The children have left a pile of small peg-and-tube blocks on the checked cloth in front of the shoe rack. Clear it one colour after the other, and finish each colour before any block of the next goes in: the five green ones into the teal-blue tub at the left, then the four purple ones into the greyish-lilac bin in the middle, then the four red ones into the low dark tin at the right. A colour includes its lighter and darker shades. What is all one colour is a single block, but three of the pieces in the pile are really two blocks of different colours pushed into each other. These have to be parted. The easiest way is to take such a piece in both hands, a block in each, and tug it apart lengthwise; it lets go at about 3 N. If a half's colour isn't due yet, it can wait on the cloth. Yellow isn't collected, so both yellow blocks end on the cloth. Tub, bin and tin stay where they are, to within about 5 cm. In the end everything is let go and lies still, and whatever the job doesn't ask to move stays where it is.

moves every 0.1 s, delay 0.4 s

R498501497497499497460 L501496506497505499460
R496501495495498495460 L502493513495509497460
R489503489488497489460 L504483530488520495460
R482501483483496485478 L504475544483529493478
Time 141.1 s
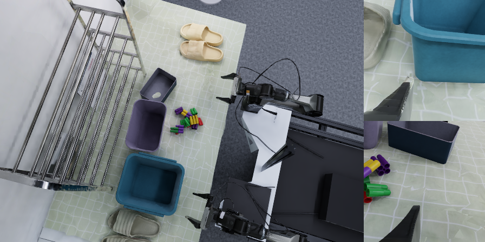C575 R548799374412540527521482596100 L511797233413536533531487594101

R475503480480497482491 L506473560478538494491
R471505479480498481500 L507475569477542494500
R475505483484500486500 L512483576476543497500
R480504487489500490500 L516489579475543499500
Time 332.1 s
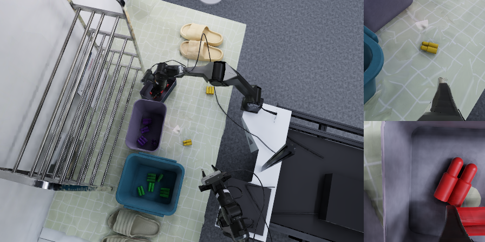C575 R471820376488599495546510588042 L530784273468558575591495542043

hold
R500500500500500500518
R500499500500500500518
R499499500500500500515
hold
R501492500
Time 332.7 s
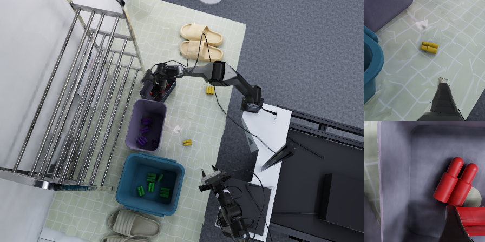C575 R471821376488599495546510588042 L530784273468558575591495542043

R502484500
R514466499501499502500
R524448498501498504500
R541443495501498505500
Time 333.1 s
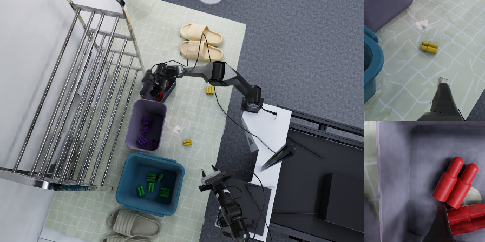C575 R471821376488599495547510588058 L530784273468558575591495542043

R554449493500499505500
R550467493
R538479495500501502500
R519489498
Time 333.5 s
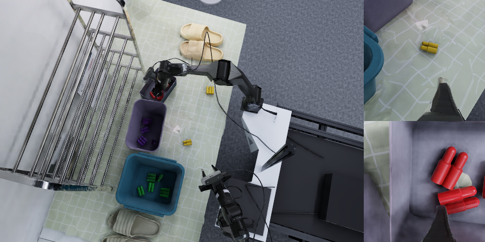C575 R475811375485599496546510588058 L530784273468558575591495542043

R508494499
R501496500
R500496500
R500496500
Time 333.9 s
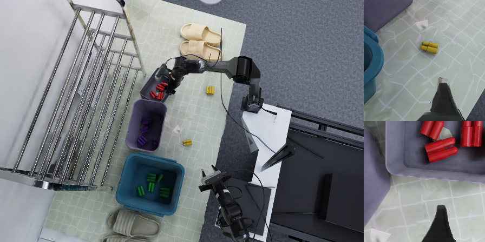C575 R490801373484599496545511588058 L530784273468558575591495542043

R500496500
R500497500
hold
hold
hold
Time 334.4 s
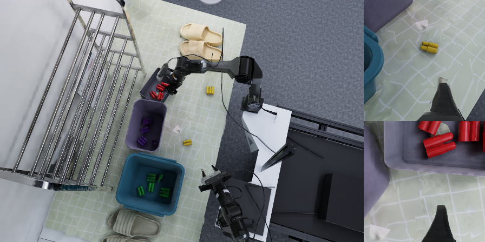C575 R491800373483599497546511588058 L530784273468558575591495542043

hold
hold
hold
hold
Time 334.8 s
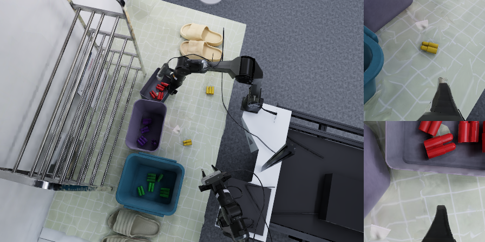C575 R491799373482598497546511588058 L530784273468558575591495542043

hold
hold
hold
hold
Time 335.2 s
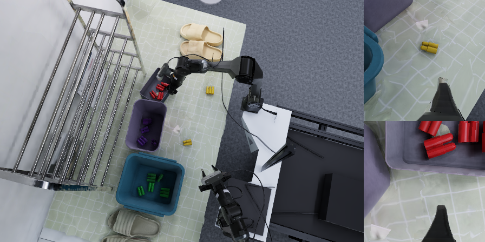C575 R491799373482598497546511588058 L530784273468558575591495542043

hold
hold
hold
hold
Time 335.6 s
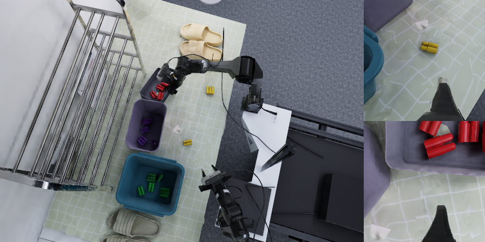C575 R491799373482598497546511588058 L530784273468558575591495542043

done
